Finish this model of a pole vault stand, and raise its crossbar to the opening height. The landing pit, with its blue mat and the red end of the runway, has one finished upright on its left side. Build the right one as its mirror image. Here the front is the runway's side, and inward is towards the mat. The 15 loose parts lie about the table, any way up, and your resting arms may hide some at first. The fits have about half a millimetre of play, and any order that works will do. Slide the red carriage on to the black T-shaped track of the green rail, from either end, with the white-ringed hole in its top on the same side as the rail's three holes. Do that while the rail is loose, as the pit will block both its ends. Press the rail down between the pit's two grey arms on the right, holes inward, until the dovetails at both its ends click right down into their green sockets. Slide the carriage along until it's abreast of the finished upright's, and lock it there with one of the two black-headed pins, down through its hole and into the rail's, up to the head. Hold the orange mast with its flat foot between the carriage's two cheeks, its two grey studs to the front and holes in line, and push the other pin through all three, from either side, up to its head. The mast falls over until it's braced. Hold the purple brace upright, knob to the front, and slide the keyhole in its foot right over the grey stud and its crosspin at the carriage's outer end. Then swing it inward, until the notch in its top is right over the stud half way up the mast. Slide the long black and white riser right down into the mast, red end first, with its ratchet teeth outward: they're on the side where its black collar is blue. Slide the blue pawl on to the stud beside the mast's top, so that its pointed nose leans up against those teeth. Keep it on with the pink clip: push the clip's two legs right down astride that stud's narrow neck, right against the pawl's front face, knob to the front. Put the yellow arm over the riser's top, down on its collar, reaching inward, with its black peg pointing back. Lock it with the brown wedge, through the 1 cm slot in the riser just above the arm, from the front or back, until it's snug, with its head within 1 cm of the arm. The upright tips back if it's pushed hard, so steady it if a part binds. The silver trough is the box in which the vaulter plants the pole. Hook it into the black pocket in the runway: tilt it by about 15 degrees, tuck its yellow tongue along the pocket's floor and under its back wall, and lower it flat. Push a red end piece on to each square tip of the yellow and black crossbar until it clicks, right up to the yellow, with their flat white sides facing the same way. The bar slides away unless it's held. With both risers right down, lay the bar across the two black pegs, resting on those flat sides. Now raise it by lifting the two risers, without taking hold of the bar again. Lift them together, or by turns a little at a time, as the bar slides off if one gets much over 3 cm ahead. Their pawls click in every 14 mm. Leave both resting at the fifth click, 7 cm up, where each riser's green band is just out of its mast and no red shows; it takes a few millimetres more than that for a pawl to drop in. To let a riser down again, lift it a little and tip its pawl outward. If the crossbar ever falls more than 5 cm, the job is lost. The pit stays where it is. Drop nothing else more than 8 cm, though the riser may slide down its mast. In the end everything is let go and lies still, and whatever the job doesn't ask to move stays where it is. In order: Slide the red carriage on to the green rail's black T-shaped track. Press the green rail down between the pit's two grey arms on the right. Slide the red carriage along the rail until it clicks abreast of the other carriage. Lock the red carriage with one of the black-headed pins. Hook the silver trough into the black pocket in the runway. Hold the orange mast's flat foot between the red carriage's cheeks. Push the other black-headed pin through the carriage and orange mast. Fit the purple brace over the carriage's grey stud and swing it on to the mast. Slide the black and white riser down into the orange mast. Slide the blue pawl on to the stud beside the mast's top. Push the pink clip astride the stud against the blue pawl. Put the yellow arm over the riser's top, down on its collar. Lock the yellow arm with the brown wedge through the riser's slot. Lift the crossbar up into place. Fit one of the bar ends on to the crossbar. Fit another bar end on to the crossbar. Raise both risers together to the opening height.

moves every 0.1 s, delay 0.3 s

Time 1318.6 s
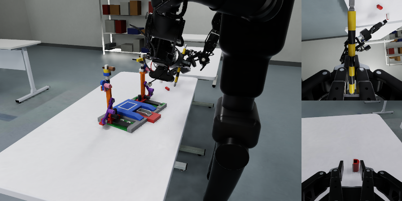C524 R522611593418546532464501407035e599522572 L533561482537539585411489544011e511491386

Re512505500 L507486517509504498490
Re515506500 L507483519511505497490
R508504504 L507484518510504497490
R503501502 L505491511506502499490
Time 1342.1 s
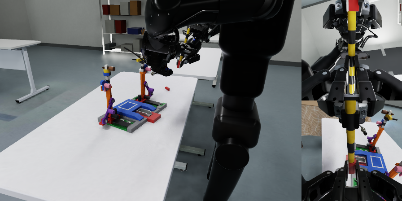C524 R531568502447544427585522451016e613508576 L539543501550501587416478549011e508507395

R501502501
R501502501
R501502501
R501502501
R501502501
R500502501
R500502501
R500503502
R500502502
R500502501
R500502502
R500502502
hold
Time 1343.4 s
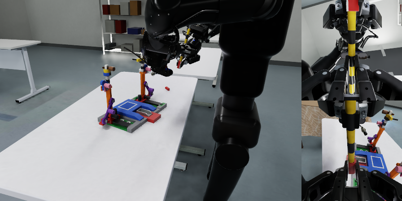C524 R532568502447543427585521451016e613508576 L539544501550502587416478549011e508507395

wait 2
R500501501501501499520
R500501501501501499520
R500499500500500500516 L500498501
L500498501
L500498500
L500498500
hold
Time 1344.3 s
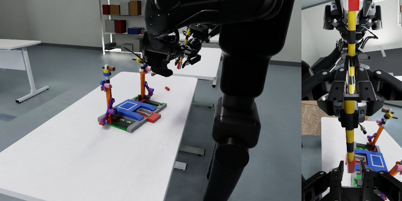C524 R532569503447544428584521451035e613508576 L539544501550502587416478549011e508507395

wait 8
R498512501
R495525502
R495532510505497498500
R495531517509494497500
R495516513506496499500
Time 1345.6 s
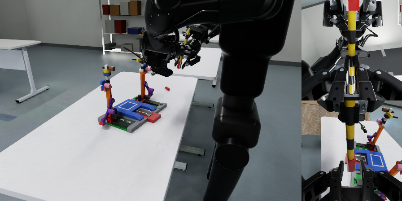C524 R530573503447544428584522451035e611510576 L539544501550501587416478549011e508507395

R496511515508495498500
R497515523513492497500e482487500
R493515529516491498500e478484499
R490511529516490499500
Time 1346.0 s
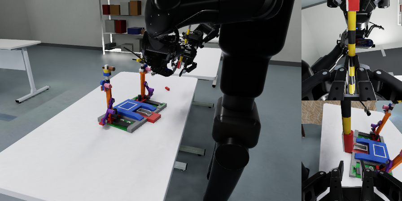C524 R530582509455555429589523461035e606512575 L539544501550501587416478549011e508507395

R491512528516490498500
R494514527516490497500
R494513527515490497500e474486494
R494514527515490497500e471483492
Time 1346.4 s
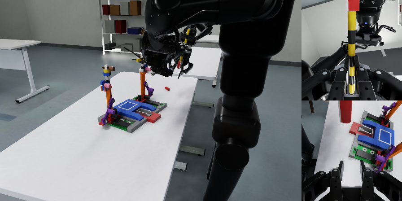C524 R529589521468572439595525479035e598507574 L539544501550501587416478549011e508507395

R489510528516490498500
R491511526516490498500
R492512526516489498500
R492512526515489497500e468486482
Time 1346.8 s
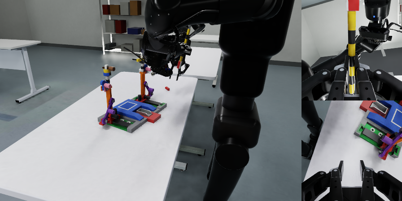C524 R528596533480586453598521498035e588503571 L539544501550501587416478549011e508507395

R492512526515489497500e469489481
R490511525515489498500
R493506514509493499500
R497507512508495498500
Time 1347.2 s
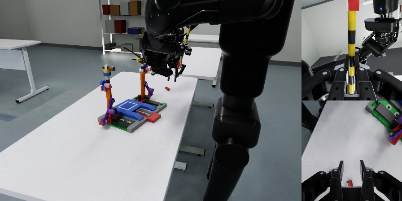C524 R527602545491595471598514517035e577499566 L539544501550501587416478549011e508507395

R498509517510494498500e482496484
R496508515509493498500e481496483
R494503507505495499500
R496503506504497500500
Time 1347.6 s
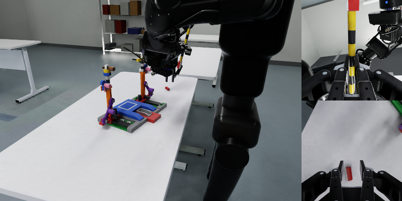C524 R526606552496599485596508527035e571498561 L539544501550501587416478549011e508507395

R499505509505497499500
R499505509505497499500e487497486
R499505507504497499500e486496484
R495501505504496500500
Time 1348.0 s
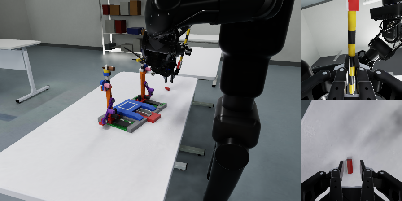C524 R524608556498600492594504533035e566497557 L539544501550501587416478549011e508507395

R496502505504497500500
R498503507504498499500
R499503504e490499486
R501502502e491497488
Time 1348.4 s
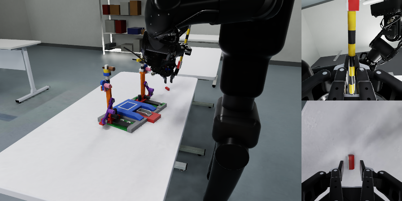C524 R524609558500600498593501537035e562497552 L539544501550501587416478549011e508507395

R496499499
R497499499
R500500501
hold
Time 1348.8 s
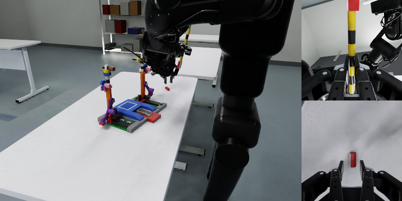C524 R524610559500600500593500538035e560497549 L539544501550501587416478549011e508507395

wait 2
R500503500
R500506500
R500507500
R500507500e492504488
R501508500e490504485
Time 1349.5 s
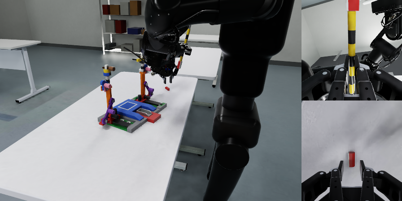C524 R523611560500600500593500538035e559497548 L539544501550501587416478549011e508507395

R498506498
R498506498500498500500
R500507499
R501507499e495505491
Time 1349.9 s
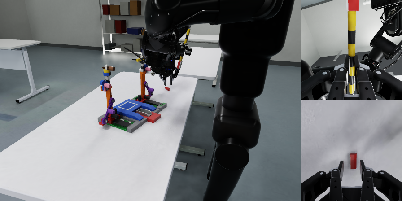C524 R524614560500600500593500538035e557499545 L539544501550501587416478549011e508507395

R501507499e494506491
R499507498
R500508499
R501509499
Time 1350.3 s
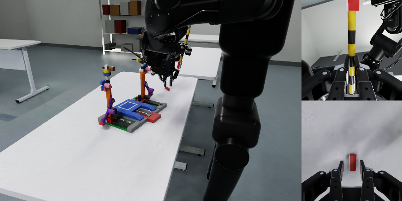C524 R524616560500600500592500539035e556501544 L539544501550501587416478549011e508507395

R501509499
R500509499
R500505498
R501502498
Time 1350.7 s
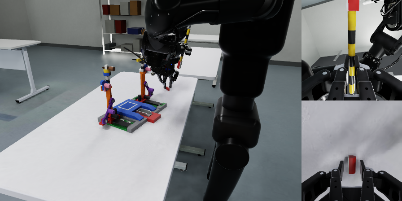C524 R523619560500600500592500539035e555504543 L539544501550501587416478549011e508507395

hold
hold
hold
hold
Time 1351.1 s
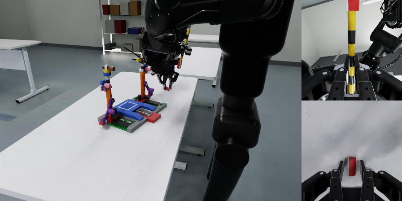C524 R523620560500600500592500539035e555505543 L539544501550501587416478549011e508507395

R500501499500500500464
R500501499500500500464
R500500499500500500478
R500500500500500500485
R500500500500500500485
R500500500500500500485
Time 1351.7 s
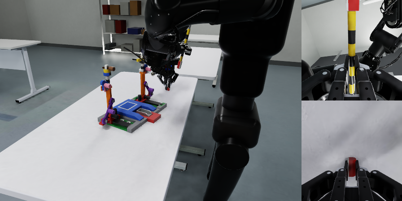C524 R523620560500600500592500539016e555504543 L539544501550501587416478549011e508507394

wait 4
R500487500 L497503490502496501490
R500473500 L494506479505492502490
R500468492496503501490 L491509472506489501490
R503471482491506501490 L490510469506488501490e517519459
R503479484492505501490 L492508476504491501490e517519466
R503482483491505501490 L491507477504490500490
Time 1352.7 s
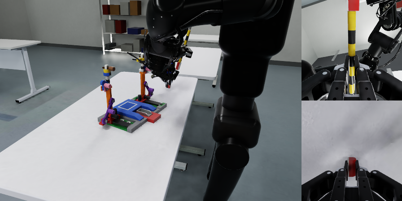C524 R524613557501600497593500538016e556499543 L537545494542497591412472540011e511510387

R505481474488507500490 L491508474505489501490
R504483479490506500490 L492509476504490501490
R503482479490505501490 L493507480504492501490
R504480474488506501490 L494505481504492501490e520514479
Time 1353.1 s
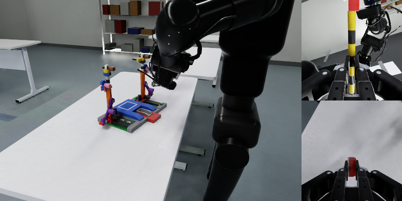C524 R527605547500598481596506529016e559491546 L534548483529491595409467525011e517516375

R503481476489505501490 L493506483503493500490e520514481
R502480478489505501490 L496505490501496499490
R502477475488505501490 L498503497
R502477475489504502490e517491515
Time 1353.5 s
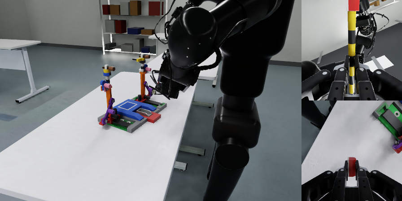C524 R528598536497594466597510521016e563486549 L531550476519485597407465513011e523520367

R502476476489504502490e518492516
R503475478488505501490 Le506505497
R502475476488504502490 Le507506496
R500484485493502502490
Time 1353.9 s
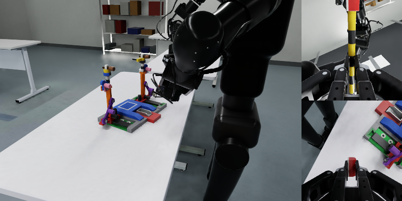C524 R530589525494586450598515513016e567482553 L531551475519485597407465512011e526521365

R500483486493502502490
R501476479490503502490e516497512
R501473477489503502490e519498514
R501482487493502501490 Le507507496
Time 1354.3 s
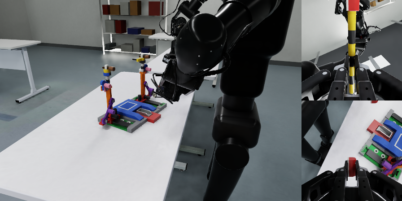C524 R531581517490579439598518507016e572480557 L531551475518485597407465512011e527522365

R502482487493502501490 Le508507496
R502475481491502502490
R502472478490502503490
R500481486493501503490e514503511
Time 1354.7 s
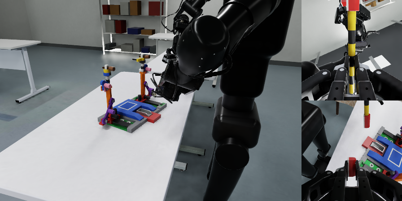C524 R531572508487570430598520501016e577479560 L531551475518486597407465512011e528523364

R501480487493501502490e515505512
R504476484491502502490
R504471480490501503490 Le508507497
R502480487493500502490 Le508508496
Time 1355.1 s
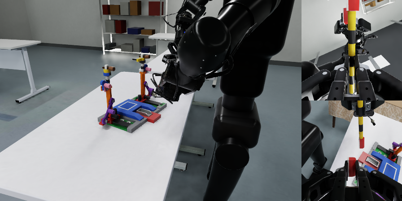C524 R532563500483560422597523497016e582478563 L531551475518485597407465512011e529524364

R502480488494500502490
R504474483492500503490e514505509
R504469481490500504490e516506510
R504482490493501501490
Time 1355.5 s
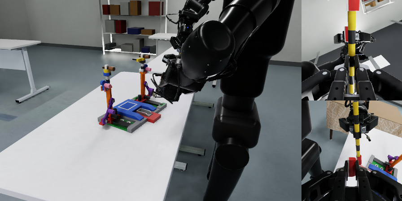C524 R533554493482550415597525494016e586478565 L531551475518486597407465512011e530525363

R505481489494500502490
R506473484492499503490 Le508507497
R506469482491499504490 Le508508497
R504480489495500503490e510507506
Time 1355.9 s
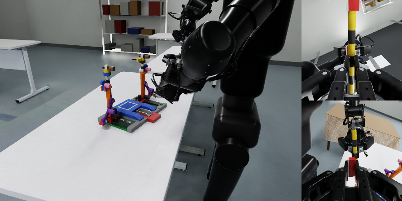C524 R535543486480539410596528491016e590479567 L531551475518485597407465512011e531526363

R505480489495499503490e511508507
R508476487492499503490
R509473484492499503490
R505481489495499502490
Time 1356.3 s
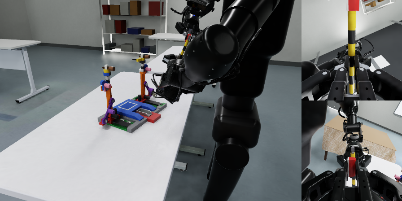C524 R537533480480529406594532490016e593480568 L531551475518485597407465512011e532527362

R504485490496499503490 Le508507498
R504486489496499503490e501508503 Le508508498
R504488489497498502490e501509504
R502492493497500500490
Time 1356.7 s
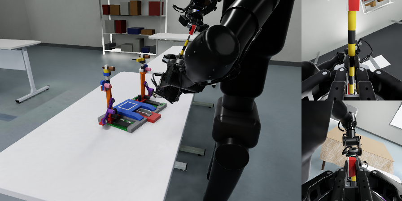C524 R540524474481519404593535488016e595481569 L531551475519486597407465513011e533528362

R501496496
R499501496
R497504495
R497505495e493510501 Le508507498
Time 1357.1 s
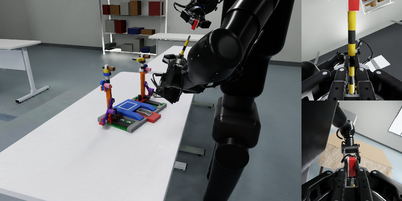C524 R541520471482515403593536488016e594483570 L531551475518485597407465512011e534529362

R496505495e494511502 Le508507498
R495507496
R496506496
R498503498
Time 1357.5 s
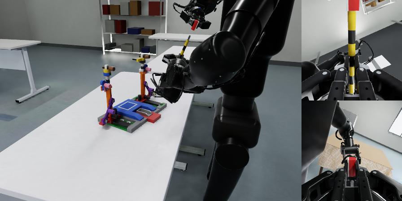C524 R540521468482515403592536488016e592485570 L531551475518485597407465512011e536530361

hold
hold
hold
hold
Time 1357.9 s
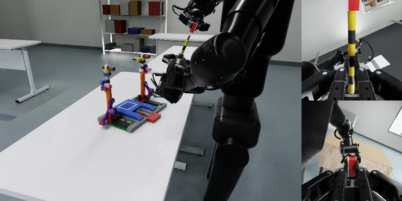C524 R539522467482515403593536488016e590486570 L531551475518485597407465512011e536531361

hold
R499501500
R499502500
R499503501
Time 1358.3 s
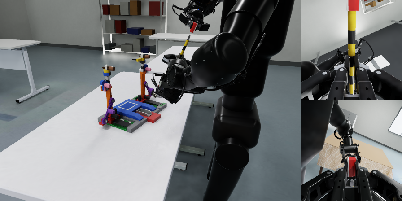C524 R539523467482515403593536488016e590486570 L531551475518485597407465512011e536531361

R498504501
R498504501e499509502
R499504500e500511503
R499504501
R498504502
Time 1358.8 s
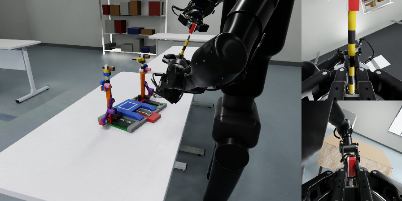C524 R538523467482515403592537489016e590487570 L531551475518485597407465512011e536531361

R499502501
hold
hold
hold
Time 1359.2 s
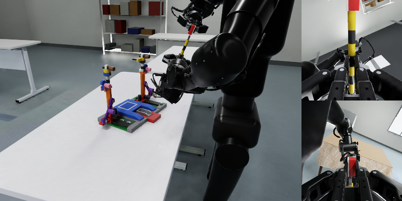C524 R537525468481515403592536488016e590489571 L531551475518485597407465512011e536531361

R501501500
R502501499
R501502500
R500503500
R499503501
R499503501e501508502
R499502501e501508502
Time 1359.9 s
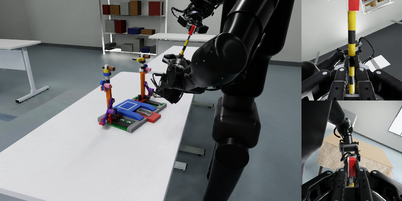C524 R538525468482515403593536488016e590490571 L531551475518485597407465512011e536531361

hold
hold
hold
R499501501
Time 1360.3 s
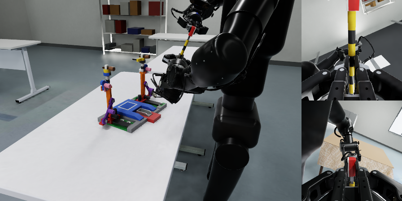C524 R538526468482515403593536489016e590492571 L531551475518485597407465512011e536531361

R499502501
hold
hold
hold
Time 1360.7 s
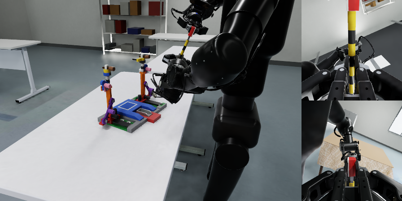C524 R538526468482515403593536488016e590492571 L531551475518486597407465512011e536531361

hold
R499502500
R499503500
R500502500
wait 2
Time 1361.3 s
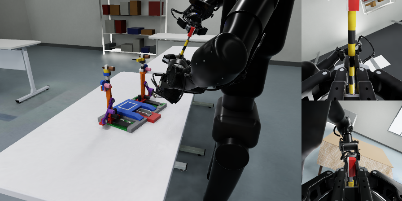C524 R537527468482515403592536488016e589492571 L531551475518486597407465512011e536531361

hold
R500503500
R499504501
R499505501
R499506501
R498506501
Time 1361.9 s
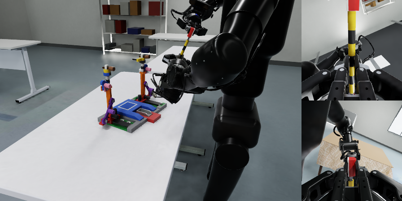C524 R537527468482515403592536488016e589493571 L531551475518486597407465512011e536531361

R499506501e499509501
R499504500e500508501
R500502500
hold
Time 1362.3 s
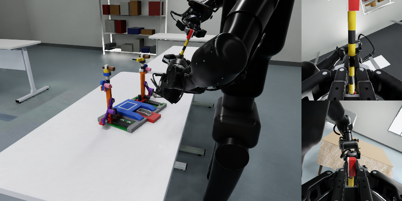C524 R536529469482515403592537488016e589494571 L531551475518486597407465512011e536531361

hold
R500501500
R500502500
hold
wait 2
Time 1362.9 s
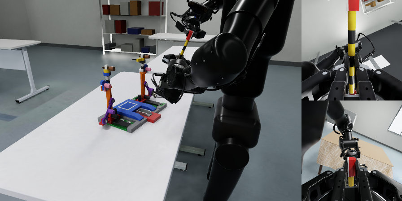C524 R536530469482515403593536488016e589495571 L531551475518486597407465512011e536531361

hold
R500502500
R500503500
R500503500
R500502500
R500502501
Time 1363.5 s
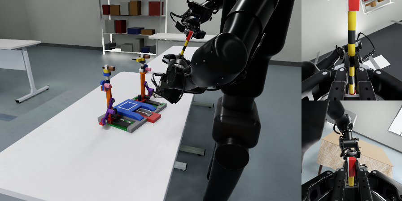C524 R536530469482515403592536488016e588496571 L531551475518486597407465512011e536531361

R500502501
R500502500
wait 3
R500502501500500500490
R499502501
R499502501
hold
hold
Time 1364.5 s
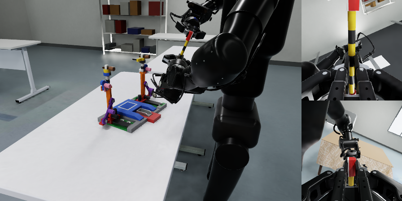C524 R536530469482514403592537488016e588496571 L531551475518486597407465512010e536531361

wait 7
R500500500
R500499500499500500490
hold
hold
hold
hold
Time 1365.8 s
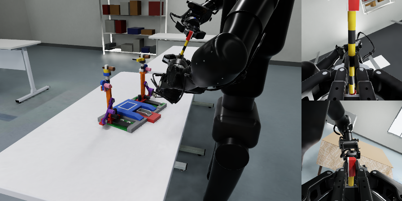C524 R536530469482513402592537488016e588496571 L531551475518485597407465512010e536531361

R499501500500501500521
R499501500500501500521
R500500500500500500516
L499503500
L499503500
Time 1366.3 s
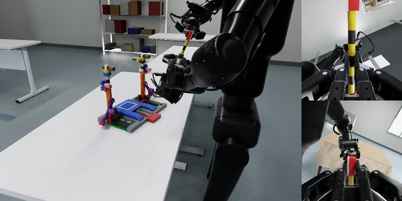C524 R536531469481514403592536487032e588496571 L531550475519485597407465512011e536531361

L499503500
L500502500
hold
hold
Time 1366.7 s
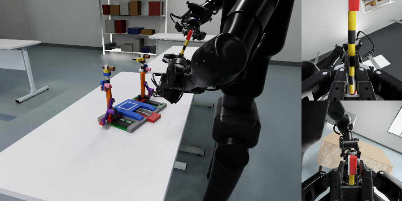C524 R536531469482514403592536488035e588496571 L531551475518485597407465512011e536531361

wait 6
R502498512
R505496525
R502497535500503500500
R501498538500504499500
R501499533500504499500
